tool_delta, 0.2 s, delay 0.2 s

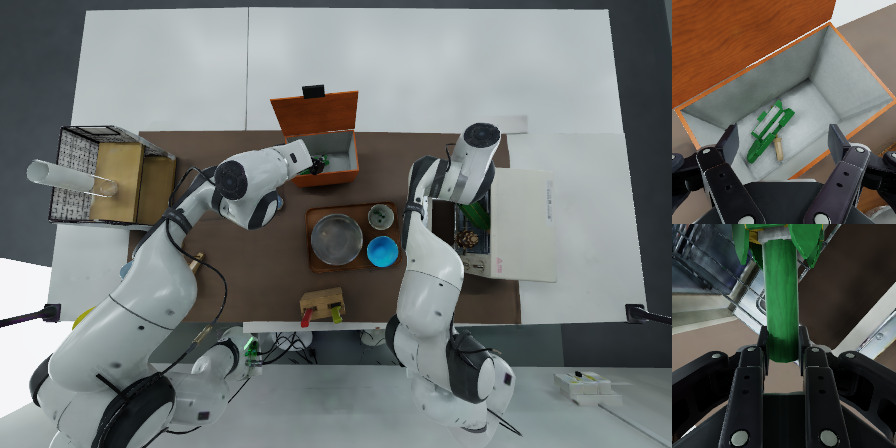R 435 759 212, 34 94 -7, -81 26 -52, 24. L -84 649 280, 32 81 49, 88 -6 -48, 79. Camera 874, 0 100 9, 100 0 0

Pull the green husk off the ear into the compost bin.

R445506463500502501476 L577567430510531522507
